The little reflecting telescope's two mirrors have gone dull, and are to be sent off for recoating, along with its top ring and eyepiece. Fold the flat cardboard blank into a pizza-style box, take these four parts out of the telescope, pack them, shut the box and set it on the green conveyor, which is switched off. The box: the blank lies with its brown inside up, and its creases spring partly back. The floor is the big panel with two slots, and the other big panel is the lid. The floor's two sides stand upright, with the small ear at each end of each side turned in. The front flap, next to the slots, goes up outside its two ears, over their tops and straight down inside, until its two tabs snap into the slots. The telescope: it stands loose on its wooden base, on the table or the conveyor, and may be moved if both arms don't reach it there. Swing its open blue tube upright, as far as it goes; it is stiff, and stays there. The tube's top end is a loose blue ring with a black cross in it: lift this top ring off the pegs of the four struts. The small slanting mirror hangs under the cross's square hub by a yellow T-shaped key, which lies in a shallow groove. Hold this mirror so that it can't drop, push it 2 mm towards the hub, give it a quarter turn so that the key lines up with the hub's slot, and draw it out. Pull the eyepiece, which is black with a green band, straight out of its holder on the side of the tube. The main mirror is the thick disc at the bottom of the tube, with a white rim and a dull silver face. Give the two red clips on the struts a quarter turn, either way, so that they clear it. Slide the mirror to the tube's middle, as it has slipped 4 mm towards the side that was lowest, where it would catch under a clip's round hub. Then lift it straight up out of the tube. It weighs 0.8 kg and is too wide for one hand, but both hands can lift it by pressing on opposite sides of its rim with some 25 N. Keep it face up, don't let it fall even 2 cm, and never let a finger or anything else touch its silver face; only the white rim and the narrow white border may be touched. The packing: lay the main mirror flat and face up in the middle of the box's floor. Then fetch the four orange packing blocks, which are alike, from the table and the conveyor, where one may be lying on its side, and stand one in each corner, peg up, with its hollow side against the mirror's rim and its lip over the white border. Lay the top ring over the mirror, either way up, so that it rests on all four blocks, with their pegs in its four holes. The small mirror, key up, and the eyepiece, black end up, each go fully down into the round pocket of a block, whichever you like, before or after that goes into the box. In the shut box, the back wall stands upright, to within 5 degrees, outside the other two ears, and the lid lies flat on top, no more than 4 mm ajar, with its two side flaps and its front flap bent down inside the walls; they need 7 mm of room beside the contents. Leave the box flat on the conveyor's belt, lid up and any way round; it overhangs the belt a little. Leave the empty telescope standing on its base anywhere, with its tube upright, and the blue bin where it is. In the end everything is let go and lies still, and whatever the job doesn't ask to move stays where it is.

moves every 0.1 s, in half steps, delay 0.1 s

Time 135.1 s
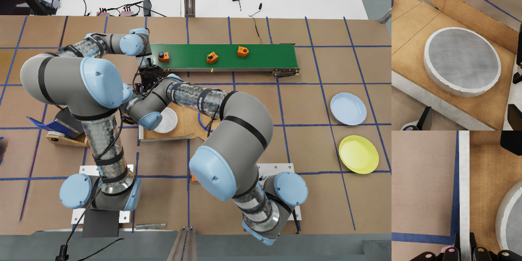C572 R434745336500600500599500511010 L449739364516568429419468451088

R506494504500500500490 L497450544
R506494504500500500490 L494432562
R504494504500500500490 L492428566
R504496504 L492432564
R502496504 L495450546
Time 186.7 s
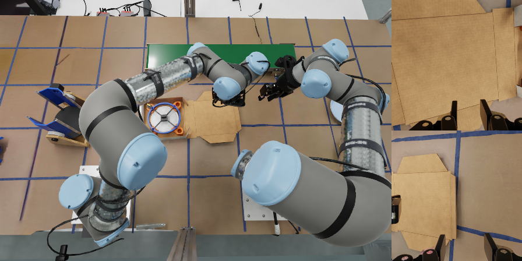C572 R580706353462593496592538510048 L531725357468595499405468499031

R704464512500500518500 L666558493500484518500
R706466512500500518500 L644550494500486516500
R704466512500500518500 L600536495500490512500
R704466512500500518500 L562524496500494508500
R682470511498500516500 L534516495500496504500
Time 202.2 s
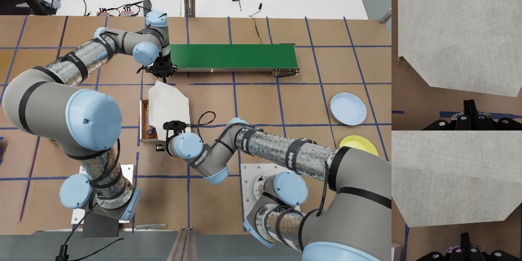C572 R471724302472594519596526510000 L462724384497598479401495491001

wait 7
R500500514 L504498486
R499498526 L509496474
R495502532 L507500466
R489508534 L503504462498498500500
R483516532502502500500 L495512464496498500500
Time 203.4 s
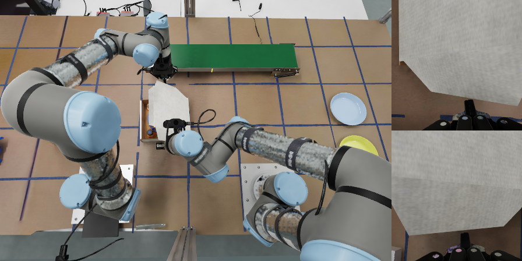C572 R470724305472594519596526510000 L463724381497598479401495491001

R477520531506502500500 L487520464494498500500
R473522531510502500500 L483524464490500498500
R473524533512504500500 L479526463488500498500
R473522533514504500500 L481524461484500498500
R475520535516504502500 L483522458482500498500
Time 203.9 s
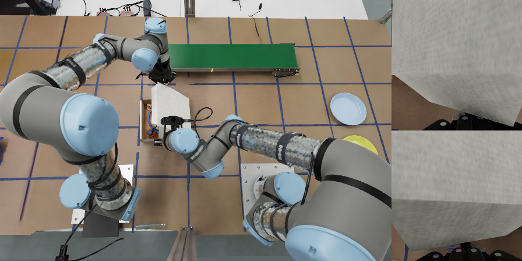C572 R467727310472593523596526510000 L461727376497597475401495491001

R481514527512504500500 L489516466486498498500
R487510520510502500500 L493512476490498500500
R494506490 L494508506494500500500
R501504462 L493506534
R501502460 L495504538
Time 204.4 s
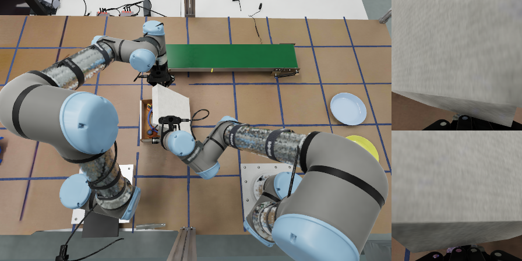C572 R465729312472592529596526510000 L459729373498595469401495491001

R503502466 L495502532
R503500480 L497502520
R502500488 L498502510
R500500494 L498502506
L498502504
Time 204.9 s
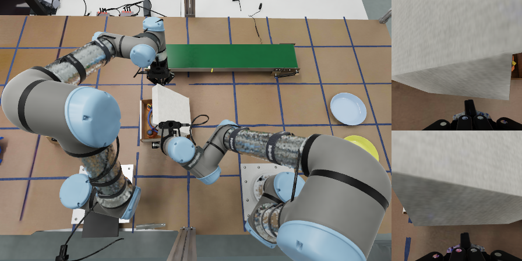C572 R465729308473592529596526510000 L459729377498595469401495491001

hold
hold
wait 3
R510488502508502502500 L516474500484498498500
R520474505514504502500 L534448503468498497500
R528464505522506503500 L532450503468498497500
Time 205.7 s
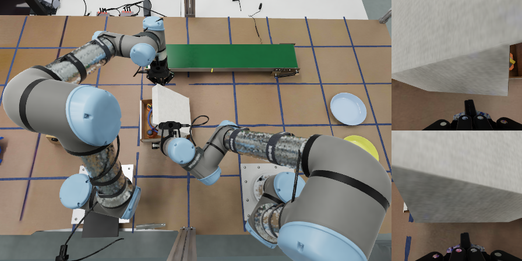C572 R466728308472591530596526510000 L459728377498594466401495491001

R534456503526508503500 L526460501474498497500
R532458503526508503500 L522468501480498497500
R530462503524506503500 L518474500484498498500
R520474513516504502500 L514482488490498500500
R509484522510502502500 L511488476492500500500
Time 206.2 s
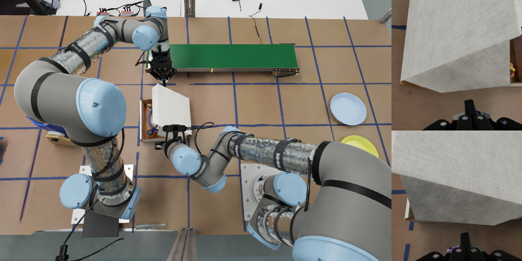C572 R470722309472586543596526510000 L463722378500589454401495491001

R503492532 L507496464
R499498538 L505498458
R497502538 L503500458
R495502536 L503500460
R495502530 L503500468
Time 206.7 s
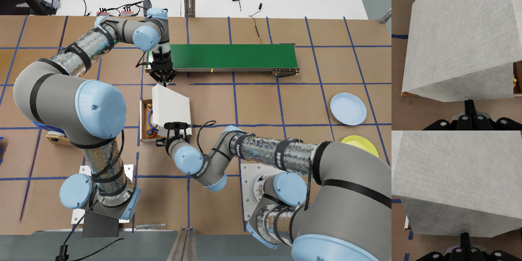C572 R470721314472585545596526510000 L463722372500588452401495491001

R495502524 L503500474
R496502518 L502498482
R498500512 L502498488
R498500506 L502498492
L502498496
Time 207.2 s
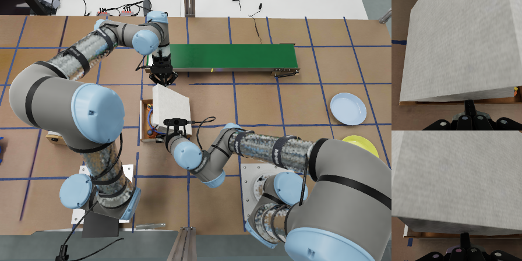C572 R470721316472585545596526510000 L463722369500588452401495491001

L502498496
hold
hold
hold
hold
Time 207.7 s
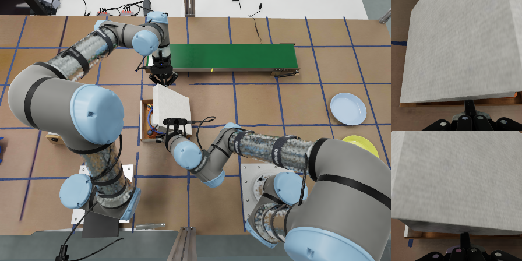C572 R470721317472585545596526510000 L464722369500588452401495491001

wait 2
R505508478496496494500 L485498520502496500500
R509516454490490488500 L473494539502492500500
R520522441486480484500 L460486557502484502500
R528524431485470480500 L454478567502478502500
R546522443485456478500 L460462561504468504500
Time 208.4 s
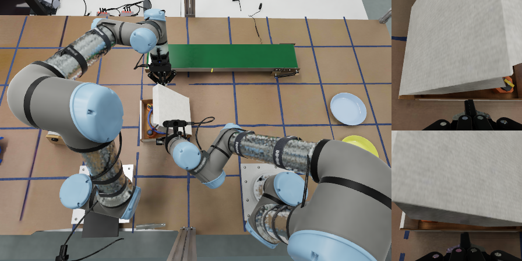C572 R472724311475589539597521516000 L460720374502589454401494485001

R561522458485444476500 L469446553504460504500
R587522480483424472500 L481418541508444506500
R606522495483406470500 L489392534510432506500
R624522507481390467500 L497382524510426506500
R636522514479380465500 L502380516510424506500
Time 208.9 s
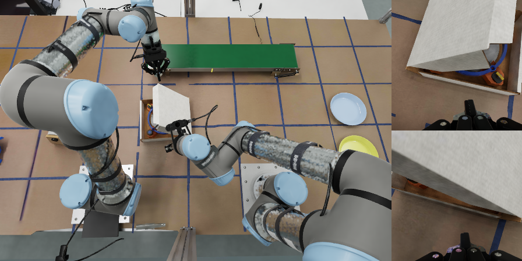C572 R483727308477595523588510547000 L457710380511590458408493461001

R629522522481380469500 L508394498510420508500
R623522529485382476500 L512406484510416508500
R601522551492390488500 L517430460512410508500
R578520572500398500500 L522448443512404510500
R555524608510398518500 L528462421514392510500
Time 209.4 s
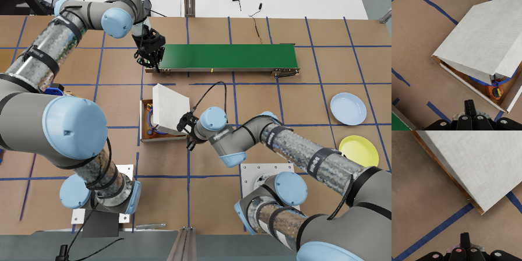C572 R501731313483598503547505588000 L459695378522593471434492425001

R540528635515398532500 L531470405516382510500
R520532643517408536500 L537480391516380510500
R506534640517420536500 L541488381516380510500
R487534622513442528500 L543506383514402508500
R473534603511460520500 L543520387510426506500
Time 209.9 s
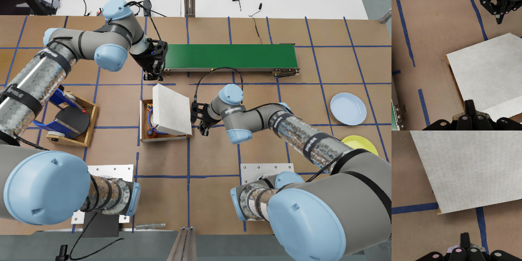C572 R505735332467594498500503600000 L465692363527596494489497401001

R460534585508476512500 L541536395506452504500
R450536573504486506500 L541546403504472502500
R448528557502492504500 L530550419502486502500
R447522543 L520550431502494500500
R451510527 L493550450
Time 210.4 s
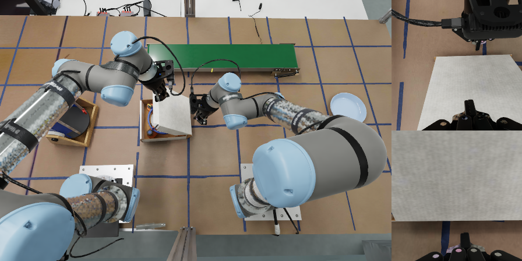C572 R498740344463593497490500600000 L471697348526597502509500400001

R454500513 L473552465
R466496505 L445558476
R476496501 L422564484
R486496500 L408572487
R492498500 L400580489
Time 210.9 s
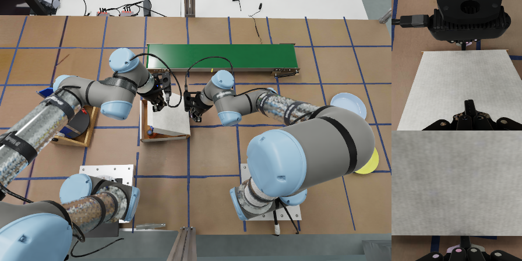C572 R493740346462593496490500599000 L464706343526597503509500400001

R496498500 L406590491
L412598492
L428600492
L440600494
L456594495
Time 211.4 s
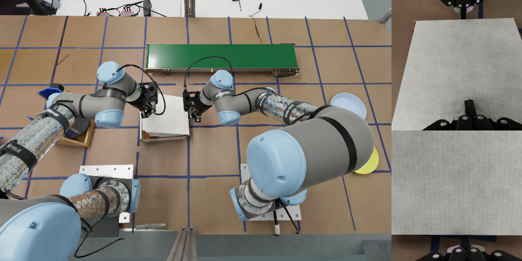C572 R493740346462593496489500599000 L450721342526596503509500400001

L466586497
L476576497
L482566498
R498500500 L486550498
R496500500 L488536498
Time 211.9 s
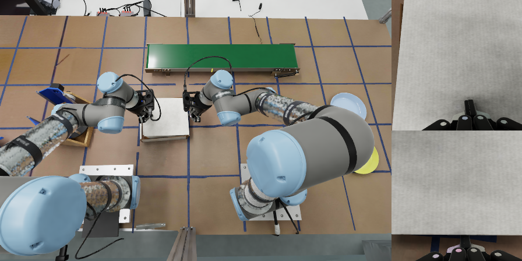C572 R493740346462593496489500599000 L447731342526596503509500400001

R494498500 L488526500
R492498500 L486520500
R492498500 L486516500
R492500500 L486512500
R494500500 L490508500
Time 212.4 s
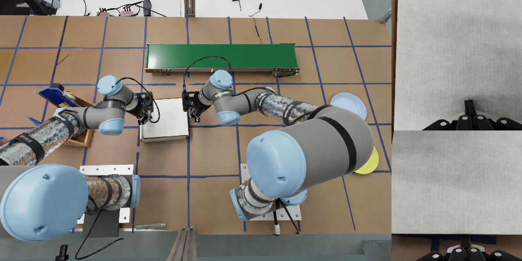C572 R492740346462593496489500599000 L445735341526596503509500400001

R496500500 L492506500
L494504500
L496502500
hold
L496492500
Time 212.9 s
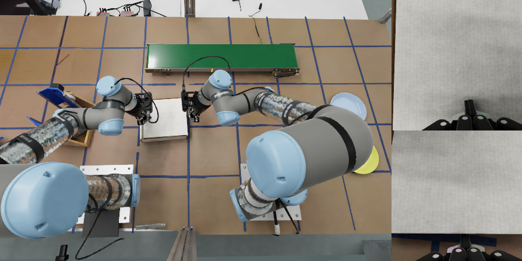C572 R491740346462593496489500599000 L444735341526596503509500400001

L492484500
L472484499
L452484499
L422488498
L398492495
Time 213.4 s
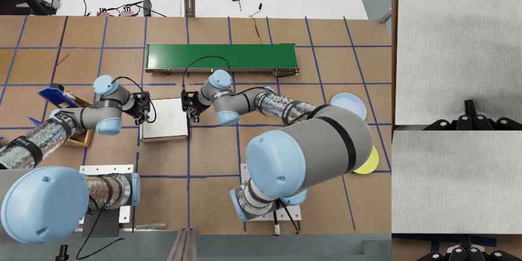C572 R491740346462593496489500599000 L440733341526597503509500400001

L404502493
L418510494
L448530497
L472546497
L492546500
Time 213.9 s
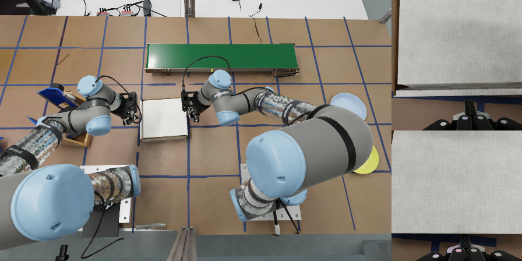C572 R491740346462593496489500599000 L429735341526596503509500400001

L508540500
L510526500
L510516500
L506508500
L504504500
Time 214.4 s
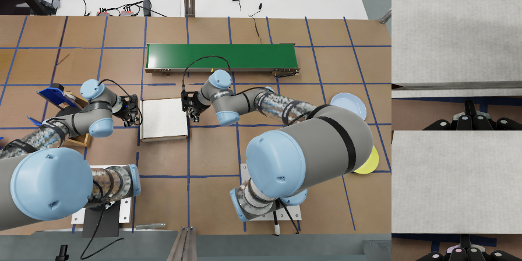C572 R491740346462593496489500599000 L429740341526596503509500400001

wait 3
R498500500 L502500502
R498500502500502500500
R496500504 L502500504
R496500506 L502500504
R494500504 L502500504
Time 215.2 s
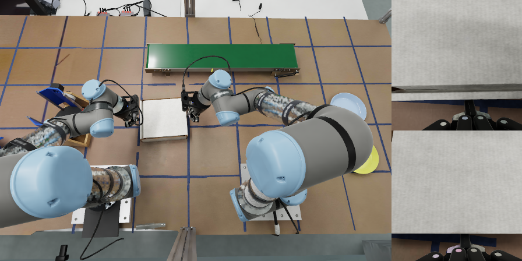C572 R491740346462593497490500600000 L430740341526596503509500400001

R494500504 L504500504
R492500502 L504498502
R492500502 L506498502
R492500500 L506498502
R494500500 L506498502
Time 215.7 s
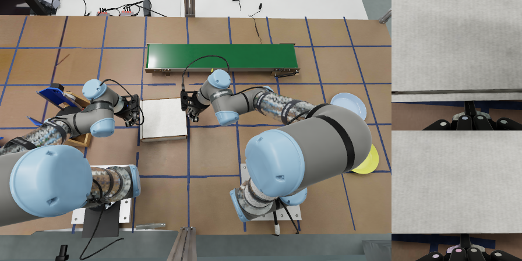C572 R490740346462593497490500600000 L430740341526597503509500400001

R494500500 L504500502
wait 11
R494498500 L504498498
R492496498 L506498498
R492496498 L506498498
R492496498 L506498498
